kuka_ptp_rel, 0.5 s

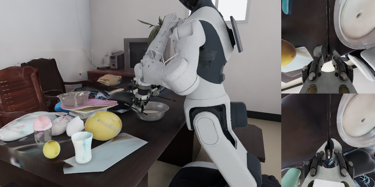R joints -145 81 119 -104 -69 -34 -19, 286 -82 103, -28 14 -95, 33 94 4, 5. L joints 102 -32 -79 -136 41 13 -73, 249 241 99, 22 -17 -96, -48 -87 4, 6. Camera -256 1226 493, 44 -86 -26, -89 -46 0

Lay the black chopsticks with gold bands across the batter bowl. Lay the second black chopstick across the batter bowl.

R: PTP_REL {A1 -1.81, A2 3.81, A3 4.62, A4 1.80, A5 8.49, A6 -0.75, A7 5.85}
R: GRIP(0.0)
L: PTP_REL {A1 -9.85, A2 -2.71, A3 12.64, A4 -2.52, A5 3.37, A6 10.85, A7 -3.52}
L: GRIP(0.0)
